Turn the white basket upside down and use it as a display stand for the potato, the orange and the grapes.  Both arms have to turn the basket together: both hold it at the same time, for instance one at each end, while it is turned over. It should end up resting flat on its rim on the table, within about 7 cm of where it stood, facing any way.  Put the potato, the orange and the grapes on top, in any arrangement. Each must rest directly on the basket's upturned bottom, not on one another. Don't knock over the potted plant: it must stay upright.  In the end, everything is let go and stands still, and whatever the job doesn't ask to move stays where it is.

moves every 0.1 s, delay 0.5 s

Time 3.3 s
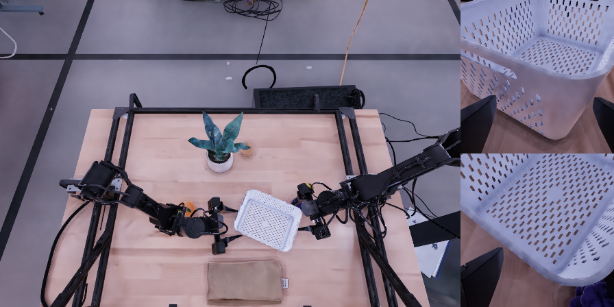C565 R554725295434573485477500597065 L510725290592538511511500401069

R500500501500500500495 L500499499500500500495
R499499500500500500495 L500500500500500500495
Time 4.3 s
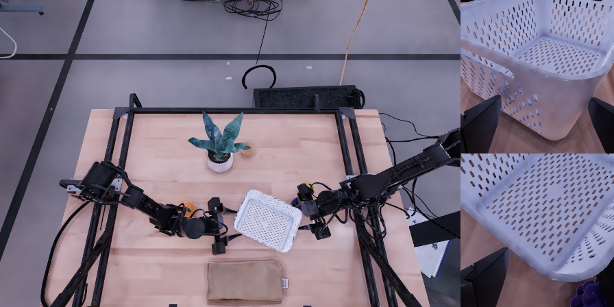C565 R555726294434574484477500597061 L510725290592538511512501401063

R499472500519500508500 L499472500520500499500
R498469501525499511500 L498470501528501498500
R498470501526498511500 L498471501529501497500
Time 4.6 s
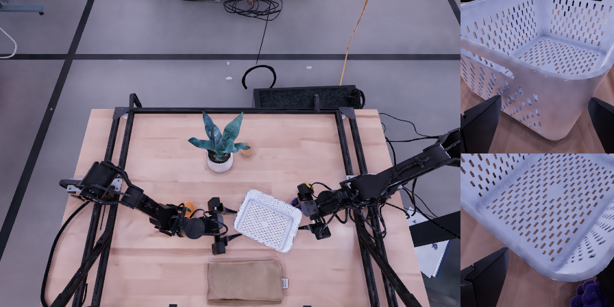C565 R555725294435574484477500597061 L510725290592538511512501401063

R497471501526497512500 L498473501529502496500
R496472501525497513500 L498473501529502496500
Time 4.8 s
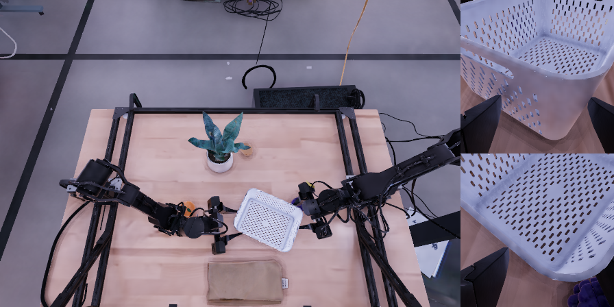C565 R555722294434574485477498597061 L510722290592538512512503401063

R496474501525495513500 L497475501529503496500
R495474500525494513500 L496476501529505496500
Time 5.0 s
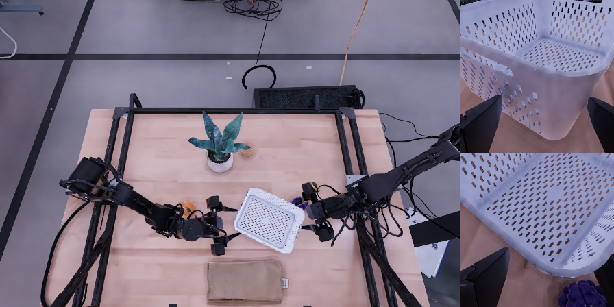C565 R554715295429570499477478595060 L510715290592534519511524403062

R495476501525492513500 L496479501529506496500
R495478500525491513500 L497480500529506496500
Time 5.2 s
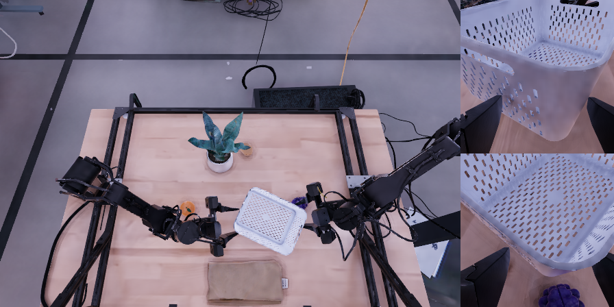C565 R554711295425566507476463590060 L510711290593529522510538408062

R494480500524489512500 L496482500529507497500
R494482499524488511500 L496485501528508498500
